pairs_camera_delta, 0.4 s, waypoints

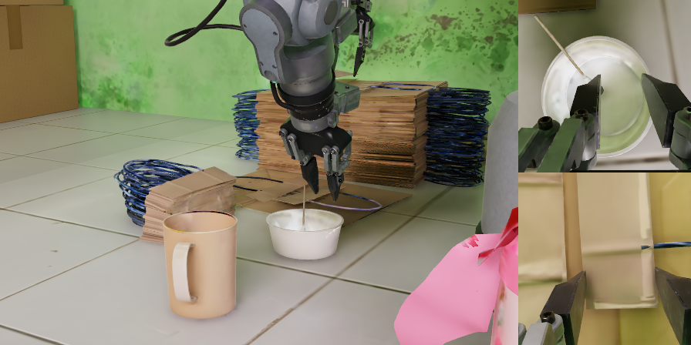R 176 -212 1500, -18 98 -6, -89 -13 44, 47. L 89 24 975, 18 71 68, 79 31 -53, 29. Camera 341, 0 -97 -23

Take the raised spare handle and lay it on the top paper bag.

R: position x=+6 y=+6 z=+13 rotation rx=-0.3 ry=+0.1 rz=-0.3 grip=-12 | L: position x=+3 y=+18 z=-13 rotation rx=-0.7 ry=+0.0 rz=+0.0 grip=-1
